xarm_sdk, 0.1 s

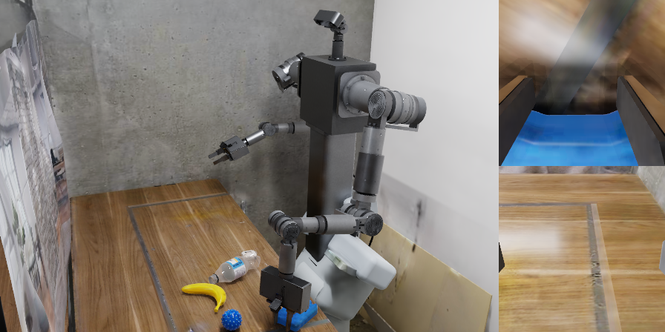R 372 -433 202, 92 -3 -39, -3 -100 1, 80. L 463 568 22, 8 5 -100, 49 -87 0, 41. Camera 996 1732 989, -33 -88 -34, -94 35 0
right.set_servo_cartesian([372.0, -433.1, 201.7, 178.2, -67.3, -0.1])
right.set_gripper_position(849)
left.set_servo_cartesian([462.9, 568.1, 21.6, 179.9, -5.5, 29.4])
left.set_gripper_position(432)

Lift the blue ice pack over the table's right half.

right.set_servo_cartesian([372.2, -433.3, 201.8, 178.2, -67.2, -0.1])
left.set_servo_cartesian([452.9, 558.1, 20.5, 179.9, -5.5, 24.9])
left.set_gripper_position(429)
